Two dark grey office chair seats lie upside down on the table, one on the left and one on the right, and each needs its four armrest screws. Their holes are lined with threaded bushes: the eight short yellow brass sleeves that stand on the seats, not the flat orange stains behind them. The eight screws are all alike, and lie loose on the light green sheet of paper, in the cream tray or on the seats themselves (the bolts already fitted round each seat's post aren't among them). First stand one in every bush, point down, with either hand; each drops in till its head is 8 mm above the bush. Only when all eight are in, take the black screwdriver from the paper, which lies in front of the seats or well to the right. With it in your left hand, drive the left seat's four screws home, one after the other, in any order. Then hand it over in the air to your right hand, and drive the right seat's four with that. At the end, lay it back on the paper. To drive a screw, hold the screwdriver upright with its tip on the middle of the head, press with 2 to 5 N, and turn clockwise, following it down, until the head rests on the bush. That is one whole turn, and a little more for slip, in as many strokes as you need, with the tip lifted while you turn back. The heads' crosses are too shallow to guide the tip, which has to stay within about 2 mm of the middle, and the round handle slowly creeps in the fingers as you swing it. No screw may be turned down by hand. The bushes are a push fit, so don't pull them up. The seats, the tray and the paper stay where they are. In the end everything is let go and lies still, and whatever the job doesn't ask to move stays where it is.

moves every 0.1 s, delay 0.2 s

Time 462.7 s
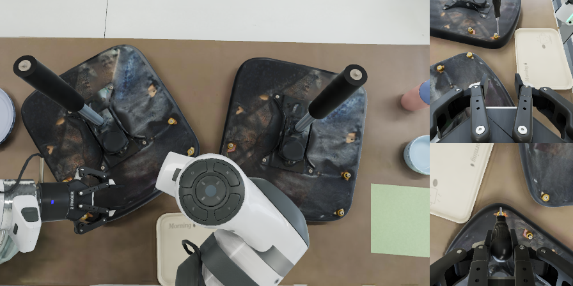C581 R503659246501600500455500589026e587587160 L451662239573569504505500400045e387582122

R504501495498466501490e499497491
R504501495497466501490e499497491
R504500495497466502490e499497492
R504500495497467502490e500497492
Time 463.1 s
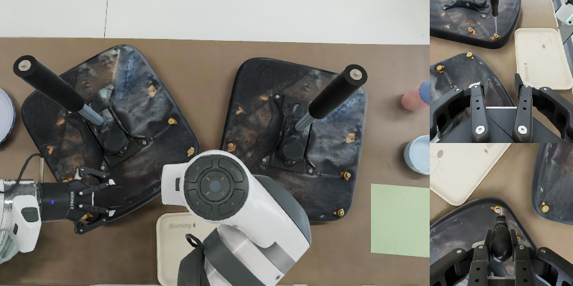C581 R505659247502600501427501568026e586586159 L451662239573569504505500400045e387582122

R504499494497468502490e500497492
R503499494498469502490e501497492
R502499493498470502490e501497492
R502500493498471502490e501497492
